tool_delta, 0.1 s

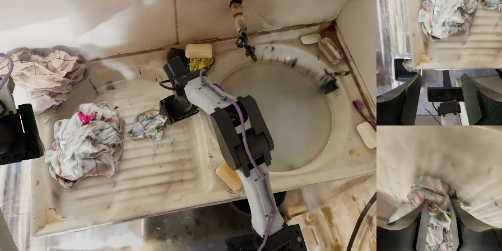R -73 958 441, -25 96 10, 45 20 -87, 28. L -332 630 221, -8 87 48, 98 -1 18, 57. Camera 946, 0 92 40, 100 0 0

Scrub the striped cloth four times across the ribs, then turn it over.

R490567494485506501490 L500500500500500500501
